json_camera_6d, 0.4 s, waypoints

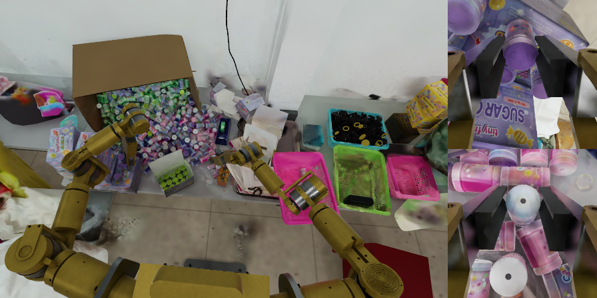R -53 45 1350, -31 1 95, 83 -48 28, 28. L -464 77 1198, -32 59 74, 45 79 -43, 25. Camera 1243, 2 -49 -87
{"right": {"position": [-0.053, 0.045, 1.350], "rotation": [-0.456, -0.879, -0.135, 0.834, -0.476, 0.280], "gripper": 0.028}, "left": {"position": [-0.464, 0.077, 1.198], "rotation": [0.837, -0.197, 0.511, 0.446, 0.785, -0.429], "gripper": 0.025}}

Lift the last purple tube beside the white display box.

{"right": {"position": [-0.055, 0.045, 1.350], "rotation": [-0.456, -0.879, -0.137, 0.833, -0.476, 0.282], "gripper": 0.000}, "left": {"position": [-0.464, 0.080, 1.203], "rotation": [0.838, -0.198, 0.509, 0.448, 0.783, -0.431], "gripper": 0.039}}
